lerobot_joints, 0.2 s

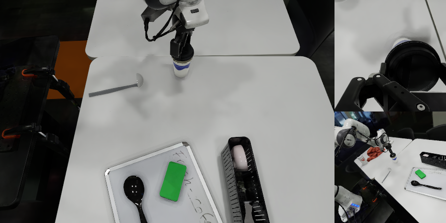R joints -6 50 22 -94 -26 138 57, 658 161 117, 0 0 -100, 49 87 0, 78. Camera 585 -363 682, 1 46 -89, 100 -5 -1
{"j1.pos": -6.2, "j2.pos": 50.3, "j3.pos": 22.3, "j4.pos": -94.0, "j5.pos": -26.5, "j6.pos": 137.9, "j7.pos": 57.1, "grip.pos": 89}

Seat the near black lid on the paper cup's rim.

{"j1.pos": -6.0, "j2.pos": 51.4, "j3.pos": 21.9, "j4.pos": -93.5, "j5.pos": -26.7, "j6.pos": 138.6, "j7.pos": 57.2, "grip.pos": 44}
